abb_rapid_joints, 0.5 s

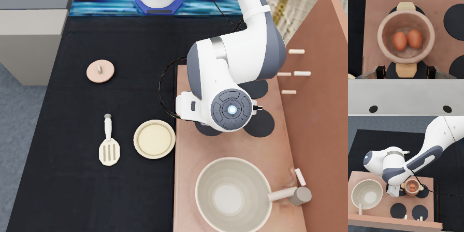R joints 13 47 1 -77 8 94 59, 600 184 127, -51 2 -86, 4 100 0, 60. Camera 946 94 737, -46 -2 -89, -1 100 -2
MoveAbsJ [13.5,46.7,1.3,-76.6,7.6,93.6,59.2], vmax, fine, tool0;
g_MoveTo 59.7;

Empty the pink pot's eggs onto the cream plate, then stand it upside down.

MoveAbsJ [13.5,47.8,1.4,-78.6,7.5,97.3,58.8], vmax, fine, tool0;
g_MoveTo 60.3;
